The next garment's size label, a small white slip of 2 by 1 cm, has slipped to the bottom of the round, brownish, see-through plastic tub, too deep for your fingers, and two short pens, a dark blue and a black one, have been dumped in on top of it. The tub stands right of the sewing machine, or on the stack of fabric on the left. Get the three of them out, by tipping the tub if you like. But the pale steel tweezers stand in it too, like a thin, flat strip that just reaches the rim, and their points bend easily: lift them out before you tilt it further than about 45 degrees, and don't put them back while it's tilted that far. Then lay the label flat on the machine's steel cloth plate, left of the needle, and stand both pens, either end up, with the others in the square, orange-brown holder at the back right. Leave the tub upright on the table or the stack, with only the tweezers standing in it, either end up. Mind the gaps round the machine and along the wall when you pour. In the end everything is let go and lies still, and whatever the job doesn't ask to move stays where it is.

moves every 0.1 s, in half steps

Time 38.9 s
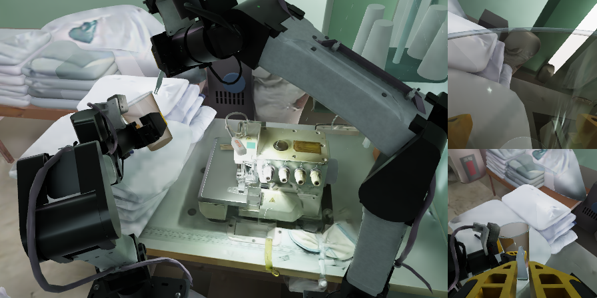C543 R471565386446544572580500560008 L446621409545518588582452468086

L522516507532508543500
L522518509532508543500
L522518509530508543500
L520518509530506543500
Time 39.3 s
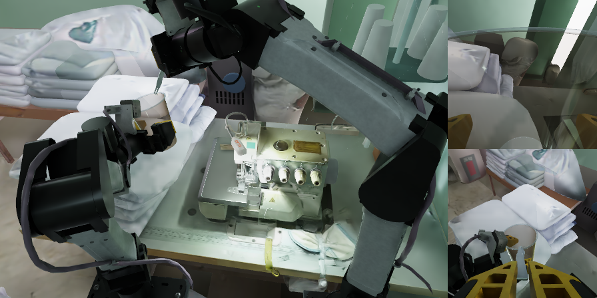C543 R471565386446544572580500560008 L450622410547511588586472457086

L514512505521504531500
L508516506515502523500
L504516504513502519500
L506520506511502518500
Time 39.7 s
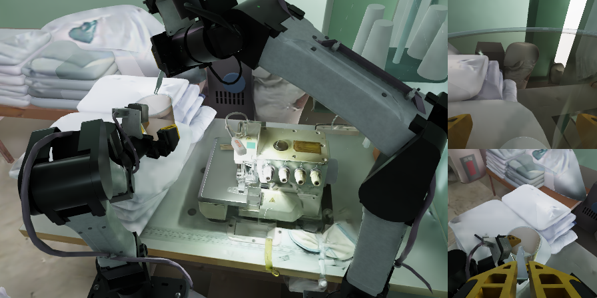C543 R471565386446544572580500560008 L453624411548507587587488453086

L508520504509502518500
L508520504511502516500
L506516504511502516500
L504516504505500512500
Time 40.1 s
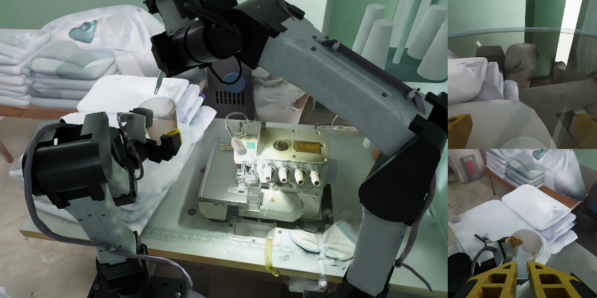C543 R471565386446544572580500560008 L454626411549506587587495451086

L502508502502500510500
L502502502504498508500
L500502502502498506500
hold
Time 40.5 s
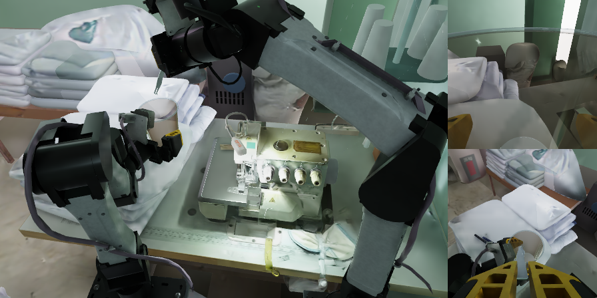C543 R471565386446544572580500560008 L454627411549506587587497451086

hold
hold
hold
hold
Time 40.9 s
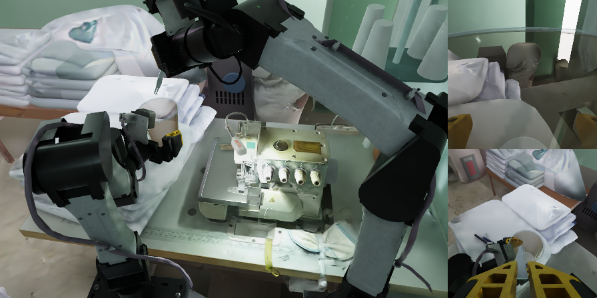C543 R471565386446544572580500560008 L454627412549507587587499451086

hold
hold
hold
L500500500500500500514
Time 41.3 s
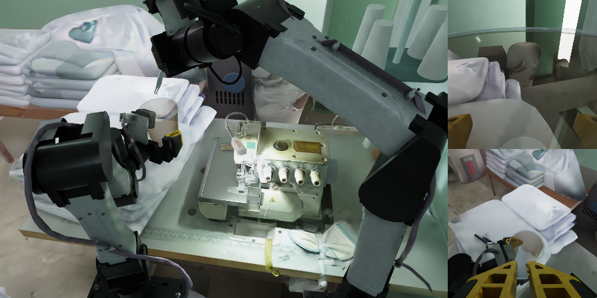C543 R471565386446544572580500560008 L454627412549507587587499451087

L500500500500500500509
L500500500500500500506
hold
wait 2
L489496474
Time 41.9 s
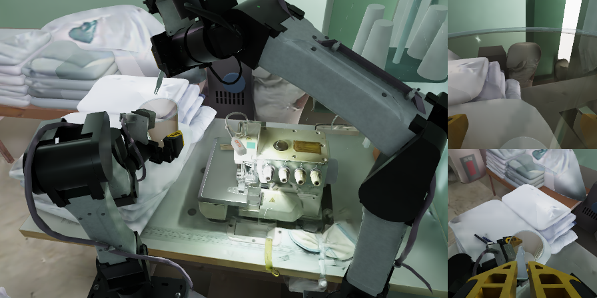C543 R471565386446544572580500560008 L454627411549507587587499451093

L476490451
R500502502 L465478429500500498500
R498504504 L463466424500500496500
R496506506 L468464419498502496500
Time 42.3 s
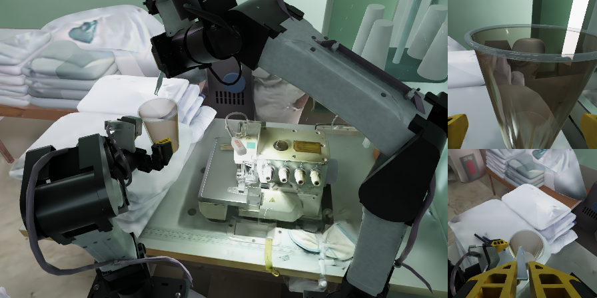C543 R471565386446544572580500560008 L447626401544511589590494456093

R493510512 L473456433491500488500
R489516517 L478448449485496481500
R489522521 L478438465481490477500
R491524524 L471418481483486477500
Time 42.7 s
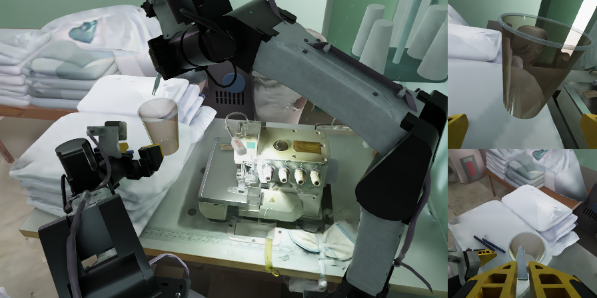C543 R469567388446543572580500559008 L442624392541521589590475465093

R493522524 L467410487485482477500
R493520522 L466416489483482475500
R491520522 L465420487481480475500
R491520522 L463420488479478475500
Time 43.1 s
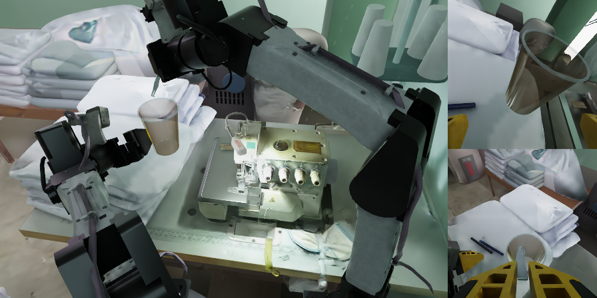C543 R467570391446543573581500559008 L438618390536530588588458478093

R491522522 L463420488479476477500
R491524520 L462422490479476479500
R491524520 L462430492479474479500
R493526520498500496493 L460440494475474477500
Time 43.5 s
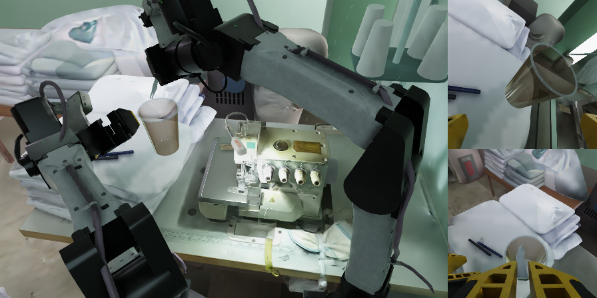C543 R465573394446543573581500559008 L434609386531541586583444497093

R495526518 L462448496475470477500
R495526518 L462450500475470479500
R495526516498500498493 L464460500473468481500
R495528516 L466464501473466481500
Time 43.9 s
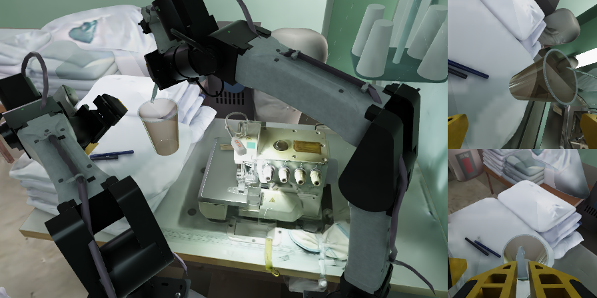C543 R464577396447545572581500559008 L430605385527554580573434520093

R495530514496500496493 L468472505471464483500
R497530514 L472480507469462481500
R497530512496500496493 L474488511469462483500
R499530512 L475492513469460485500
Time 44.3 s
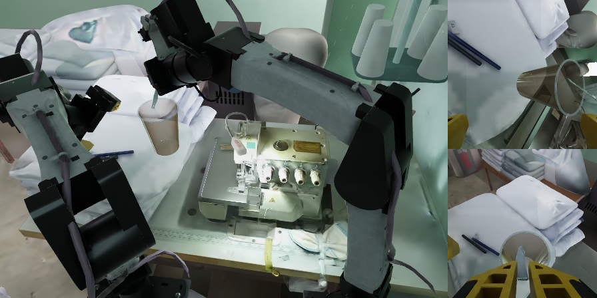C543 R463582397448547571581500559008 L427605385520568570560435546093

R497530512496500496493 L477500515469458485500
R499532512496500496493 L477504519467456487500
R499532512 L479512521468454489500
R499532512496500496493 L481518525468454491500
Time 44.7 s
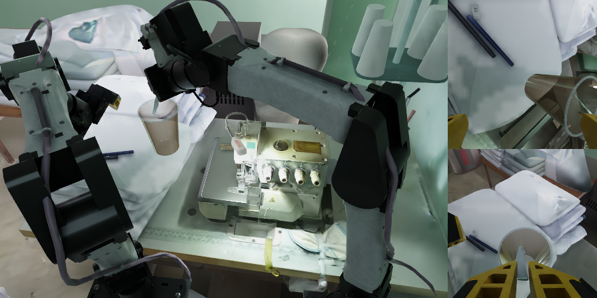C543 R462587398449549571581499559008 L426609387515581557547444568093

R499532512494500496493 L483526527466452491500
R496530510494500496493 L483530531466452493500
R498532510 L485534533466450497500
R498532510496500496493 L486536535468450499500
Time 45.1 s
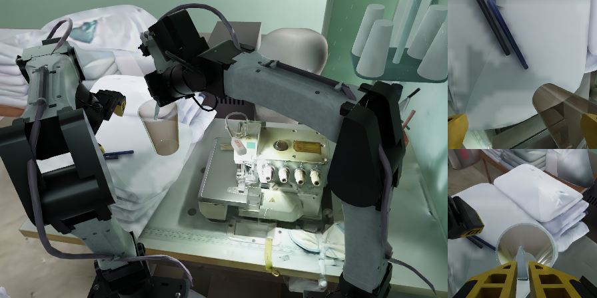C543 R462591399450551570581499559008 L427617391509591540531460586093

R499534512 L486536535468450499500
R499532512496500496493 L486536537468450499500
R499530512494500496493 L488532537470452499500
R498526510 L489526534476456501500
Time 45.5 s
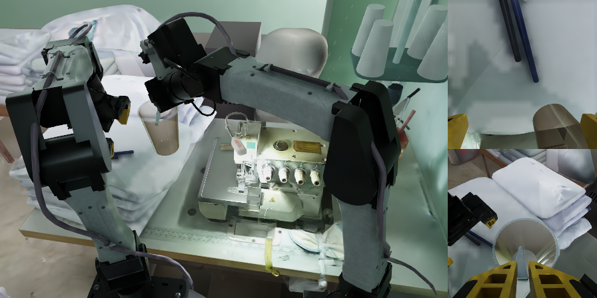C543 R461595400450553569581499559008 L428625396505598520514480597093

R498522510 L489520530482462503500
R502516508 L489506521490472502500
R500514508 L491504518492476502500
R502514508 L493502518494480502500
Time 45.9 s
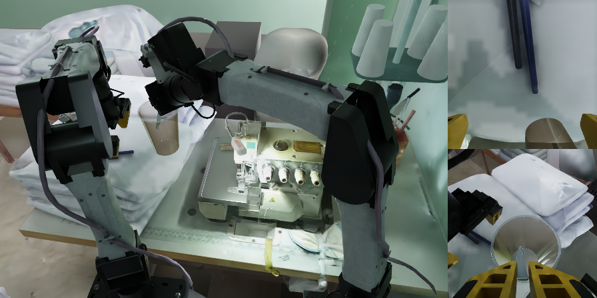C543 R461597400451554568580499559008 L427628398503599512503488599093

R500512508498500498493 L495506520494482502500
R500514508 L495506518492482502500
R500512508 L495506518492482502500
R502510508 L493506520494482502500
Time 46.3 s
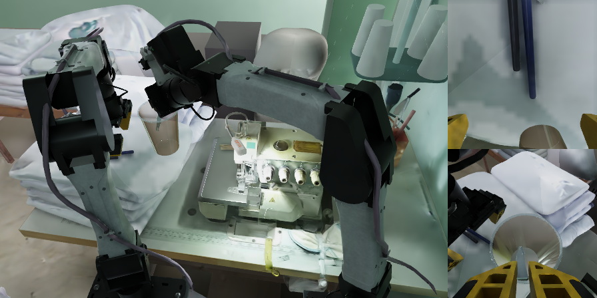C543 R460599401451555568580499559008 L428630400502600506497495600093

R502510508498500500493 L493504518494484502500
R502510508 L495500514498486502500
R502508506 L495496512500490502500
R502506506 L494492510502492502500
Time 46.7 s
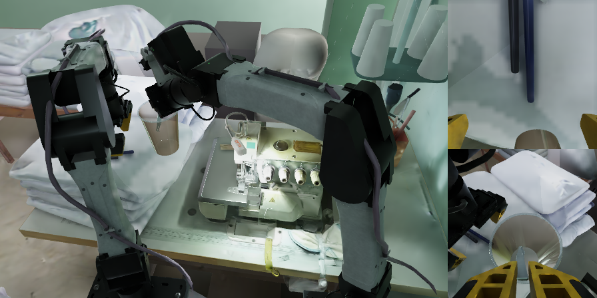C543 R460599401451555567580499560008 L428632401502600503493497600093

R502506506 L494492510502494502500
R502504506 L494494508502494502500
R500504504 L494494508502494502500
L494494506502494502500
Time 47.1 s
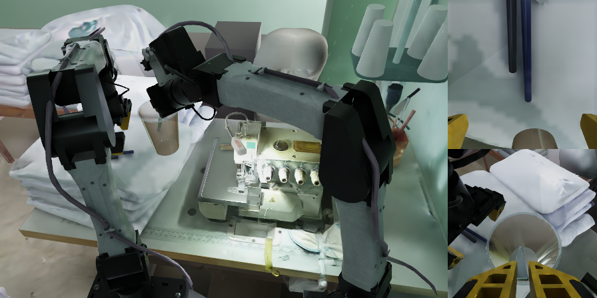C543 R461600401451555567580499559008 L428631401502600503492497600093

L496496504
hold
hold
hold
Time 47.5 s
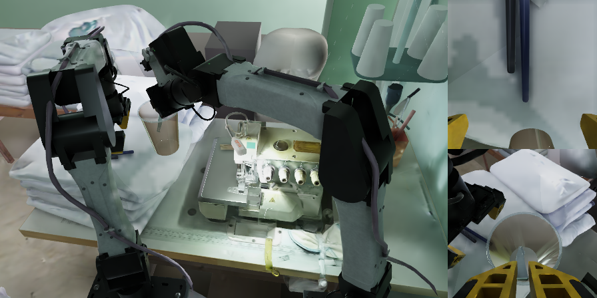C543 R460600401451556567580499559008 L427631402501600504490496599093

hold
R500506500498500498493 L498514500500500500494
R500514502 L496528502500502500494
R498520502496502496493 L498542498498502500489
R500522502494502496493 L500550490494502500489
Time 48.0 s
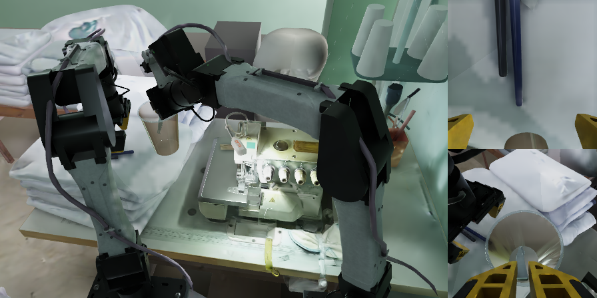C543 R460602402451556567580499560008 L427632403501600506490494599084

R500522502496500496493 L501550486492502498489
R502516500 L501542488494502498489
R502512500496500498493 L501538488494502498489
R502510500 L503536488494502498489
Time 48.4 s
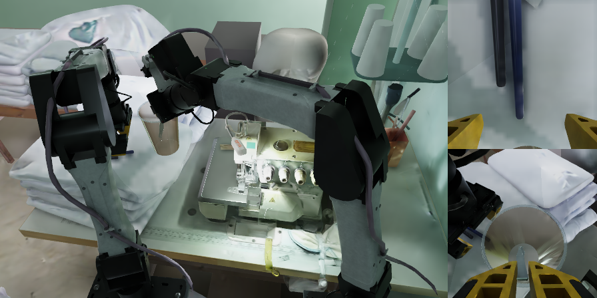C543 R460605402452558566580499560008 L427637403501600505490495599067

R500510500 L503536488494502498489
R500510500496502498493 L503536488494502498489
R502512500 L501534488496502498489
R502510498 L501528486496502498489
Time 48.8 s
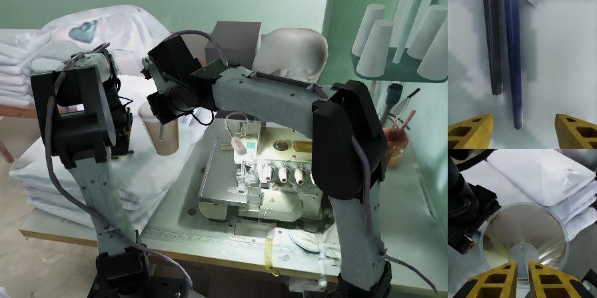C543 R460606402453559565580499560008 L427640403500600505490495599049

R502504498 L503522486494502498489
L503518486494502498489
L503516488496502498489
L503516488496502498492
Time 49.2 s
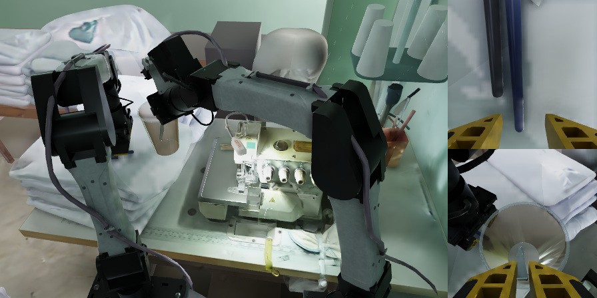C543 R460607402453559565580499560008 L427641403501600505490495599034

L503516488
L502512490
L502506494
hold
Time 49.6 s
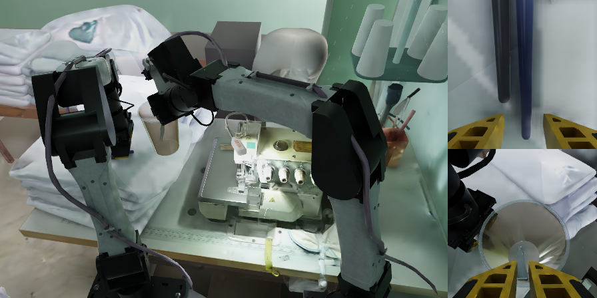C543 R460607402453560565581499559008 L427643402501600503490497599031

hold
hold
hold
hold
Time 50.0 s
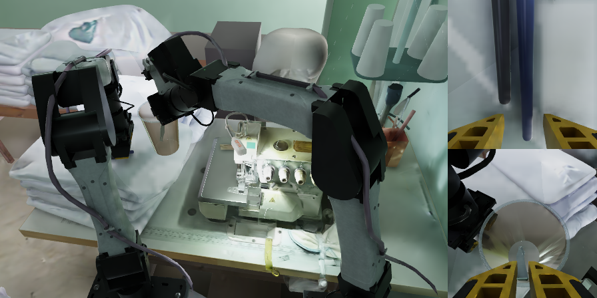C543 R460607402453560565581499559008 L427643402501600503491497600031

R500498500500498500521 L500498500500500500494
R500498500500498500521 L500498500500500500494
R500498500502500500515 L500498502502500500488
L500498502500500500488
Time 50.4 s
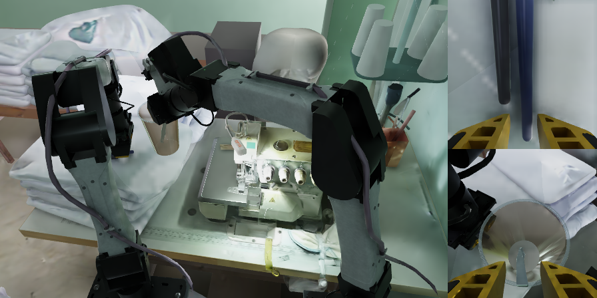C543 R460607402453560565581499559028 L427643402501600503491497600019

L500498500500500500489
L500498500500500500491
L500498500500500500493
L500498500500500500495
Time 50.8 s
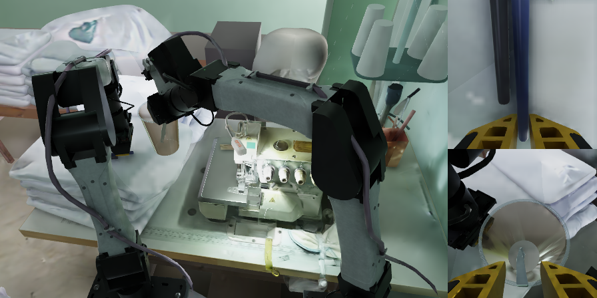C543 R460607402453560565581499559028 L427643402501600503491497600008

L500498500500500500495
L500498502500500500495
L500498502502500500504
hold
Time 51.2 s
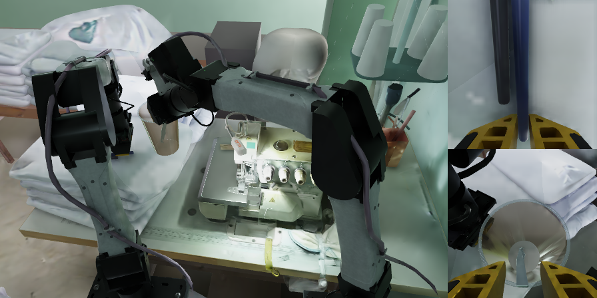C543 R460607402453560565581499559028 L427643402501600503491497600008

hold
hold
R500496500
hold
R502496500
R502496502
R502496502
hold
hold
R500496500
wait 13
R502488498500500500506 L500472498
R504478496500500500506 L500442496500504500500
R506462494 L502416490510518500500
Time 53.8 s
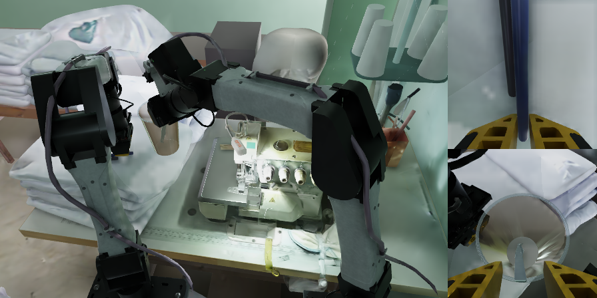C543 R461608401455562564581498559033 L428639399502600500492500600008

R506444494504500506500 L502400496522530501500
R504446496504500508500 L502418494520528499500
R512442493504498510500 L506430492520536499500
R518436489505498514500 L507440486520542497500
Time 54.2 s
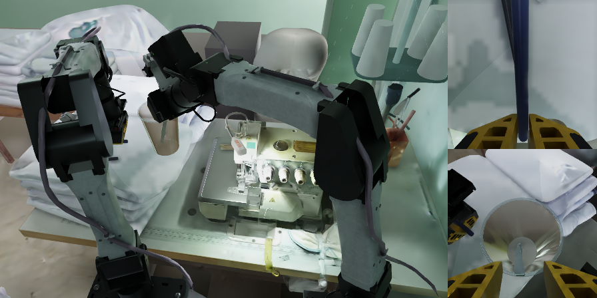C543 R462604401454561564581499559033 L428627397503599511507489599008

R525434487505498518500 L511436475520550497500
R533440487503498520500 L515434467520554497500
R538464488499498520500 L518442465520556495500
R533490487495496518500 L519446467518556495500
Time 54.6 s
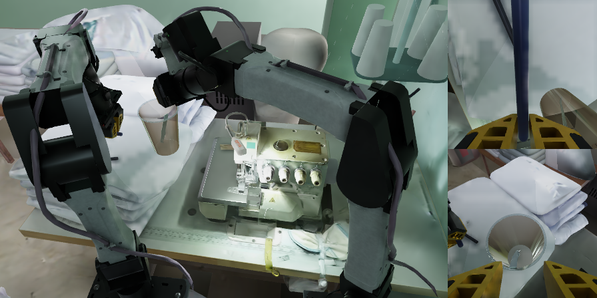C543 R467593400449553568581503559033 L428616392508597521530477593008

R529504487493496518500 L521450469518556495500
R527506487493496518500 L523452473518558495500
R529502485493496520500 L527450479522558497500
R531498485493496520500 L531448483526558499500
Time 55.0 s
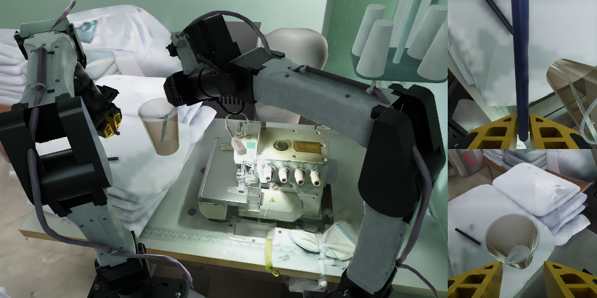C543 R473592399445548568580510558033 L431610386516595526552469579008

R531498485493494520500 L535446486528556499500
R529498485493494520500 L538448488528556499500
R527502485493494520500 L542454492530554499500
R527502483493494520500 L544456496532554499500
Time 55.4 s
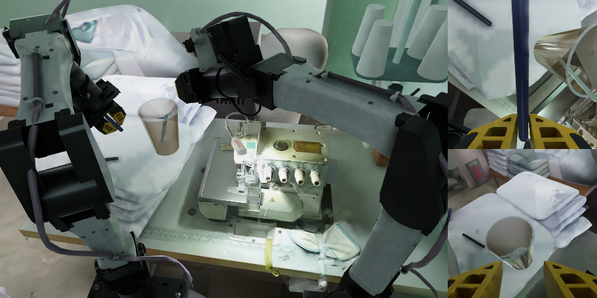C543 R478589398440543568579517559033 L435604384523592532569461561008

R527502483493494520500 L548460498532554499500
R529502483493494520500 L554466500530554499500
R529502483495492520500 L558476501528554499500
R531502483495492520500 L564482503528554501500
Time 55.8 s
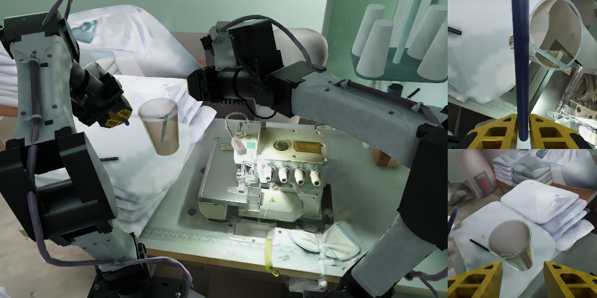C543 R484587397436535568577525559033 L442598383532585541582453532008

R531504483495492520500 L568486503528552501500
R531502483495490520500 L570488505528552499500
R533504481495490518500 L572490505528550499500
R533504481495488518500 L574494507528550499500
